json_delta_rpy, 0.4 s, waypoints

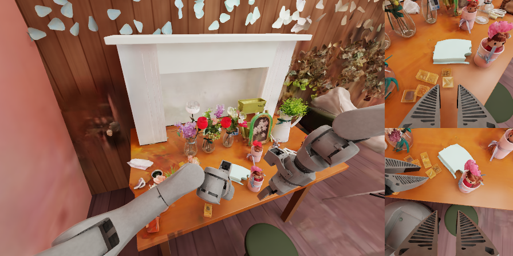R 427 -268 121, 25 12 -96, 43 -91 0, 42. L 505 -126 54, 53 -28 -80, -47 -89 0, 41. Base. Camera 50 24 681, 84 0 -54, 0 -100 0

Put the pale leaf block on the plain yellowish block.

{"right": {"position": {"x": -0.2, "y": -0.6, "z": -0.2}, "grip": 0.37}, "left": {"position": {"x": 25.0, "y": -7.6, "z": -24.6}, "rotation": {"roll": 0.2, "pitch": -0.4, "yaw": 0.3}, "grip": 0.35}}
